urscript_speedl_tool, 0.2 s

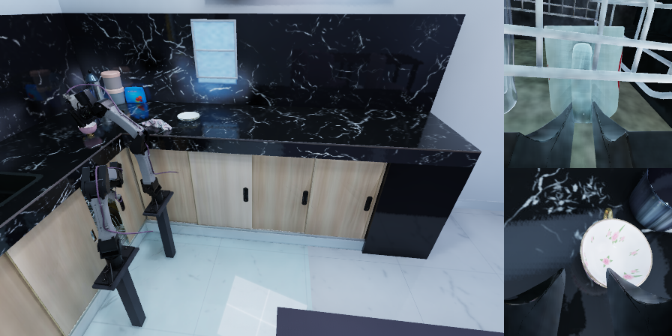R -928 554 1369, -82 38 43, 38 -20 90, 40. L -891 822 1150, -94 34 -4, 10 15 -98, 17. Camera 649, 0 52 85, 100 0 0

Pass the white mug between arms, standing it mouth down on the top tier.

speedl(in_tool([0.000, 0.000, 0.000, 0.00, 0.00, 0.00]), a=5) # right
rq_move(133) # right
speedl(in_tool([0.010, 0.005, 0.010, -0.08, 0.07, 0.26]), a=5) # left
rq_move(255) # left
